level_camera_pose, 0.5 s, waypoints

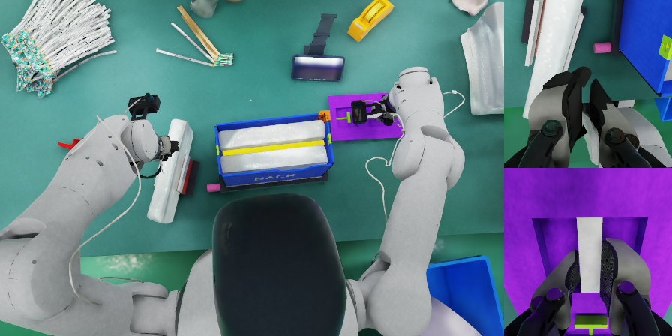R 407 1260 371, -8 100 0, -6 0 100, 16. L -206 992 206, 13 98 16, 98 -15 10, 0. Camera 1279, 0 99 16, 100 0 0
R602815343492600500494500600016 L448748302513598516598485510000

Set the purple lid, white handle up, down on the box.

R590782357489598519508482598000 L448748302513598516598485511000
